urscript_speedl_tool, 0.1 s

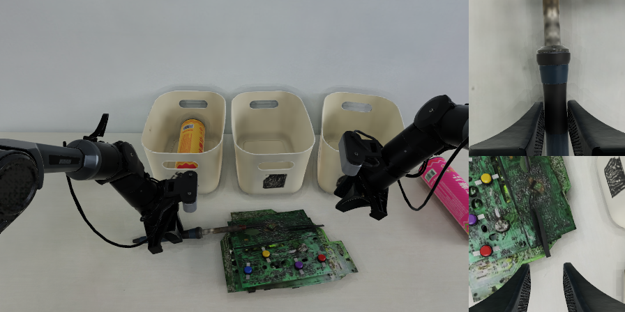R 204 497 429, -49 87 8, 13 -2 99, 27. L -122 592 419, 32 95 2, 5 0 -100, 18. Camera 624, 0 67 74, 100 0 0

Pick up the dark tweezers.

speedl(in_tool([-0.009, -0.003, -0.021, -0.05, 0.00, 0.08]), a=5) # right
rq_move(188) # right
speedl(in_tool([0.000, 0.000, 0.000, 0.00, 0.00, 0.00]), a=5) # left
rq_move(255) # left
